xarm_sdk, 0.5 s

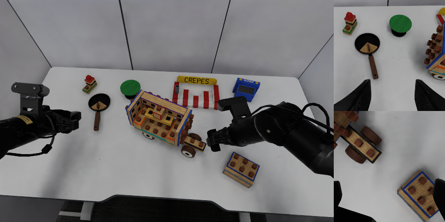R 287 -158 184, 30 16 -94, 32 -95 -6, 98. L 289 274 251, 71 -14 -69, -10 -99 9, 46. Camera 20 -8 695, 56 4 -83, 7 -100 0
right.set_servo_cartesian([286.6, -158.0, 183.9, -176.2, -19.9, 17.1])
right.set_gripper_position(843)
left.set_servo_cartesian([288.8, 273.8, 251.3, 172.2, -45.9, -0.3])
left.set_gripper_position(397)

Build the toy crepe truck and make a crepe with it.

right.set_servo_cartesian([274.2, -190.1, 167.9, -176.7, -18.3, -1.3])
right.set_gripper_position(848)
left.set_servo_cartesian([251.0, 330.2, 250.7, 178.5, -40.9, 6.7])
left.set_gripper_position(408)
